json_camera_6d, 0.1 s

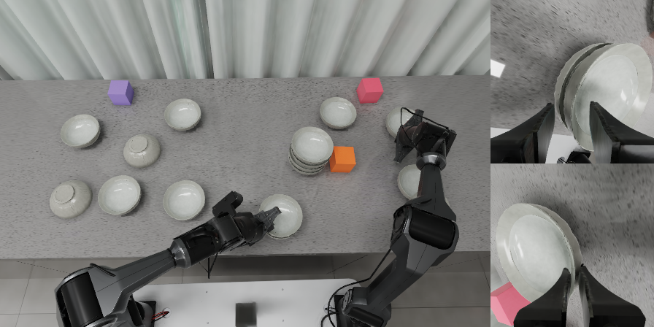R 481 -81 935, 19 -6 98, -33 94 12, 8. L 49 165 791, 41 11 90, 74 -62 -26, 32. Camera 850, 0 -44 -90
{"right": {"position": [0.481, -0.081, 0.935], "rotation": [0.926, 0.342, -0.157, -0.325, 0.937, 0.124], "gripper": 0.008}, "left": {"position": [0.049, 0.165, 0.791], "rotation": [-0.530, -0.777, 0.339, 0.740, -0.619, -0.261], "gripper": 0.032}}

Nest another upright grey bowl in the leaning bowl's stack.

{"right": {"position": [0.477, -0.094, 0.908], "rotation": [0.930, 0.333, -0.154, -0.314, 0.940, 0.136], "gripper": 0.000}, "left": {"position": [0.038, 0.162, 0.776], "rotation": [-0.536, -0.773, 0.339, 0.739, -0.624, -0.254], "gripper": 0.032}}
